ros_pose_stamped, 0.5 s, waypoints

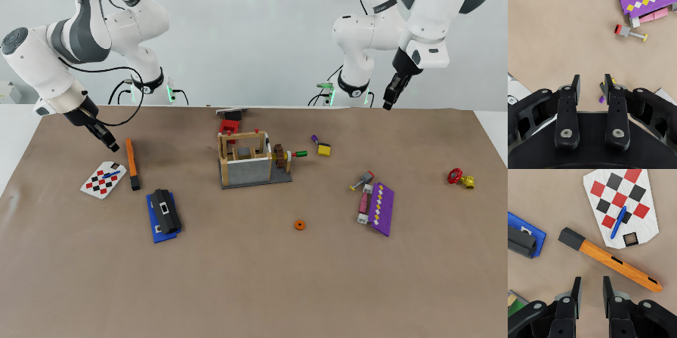R 447 -408 130, 3 29 -96, -68 -69 -23, 25. L 387 371 252, 0 -1 -100, 76 -64 0, 33. Camera 1073 -34 853, -60 3 -80, 2 100 3
right_pose: {position: {x: 0.4471, y: -0.4079, z: 0.1299}, orientation: {x: -0.919, y: 0.366, z: 0.041, w: 0.141}}
right_gripper: {position: 0.0252}
left_pose: {position: {x: 0.3869, y: 0.3707, z: 0.2516}, orientation: {x: 0.907, y: 0.422, z: -0.001, w: 0.002}}
left_gripper: {position: 0.0328}

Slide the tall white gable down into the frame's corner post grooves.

right_pose: {position: {x: 0.4637, y: -0.4443, z: 0.0661}, orientation: {x: -0.857, y: 0.500, z: 0.104, w: 0.074}}
right_gripper: {position: 0.0245}
left_pose: {position: {x: 0.3868, y: 0.3704, z: 0.2516}, orientation: {x: 0.907, y: 0.422, z: -0.001, w: 0.003}}
left_gripper: {position: 0.0326}
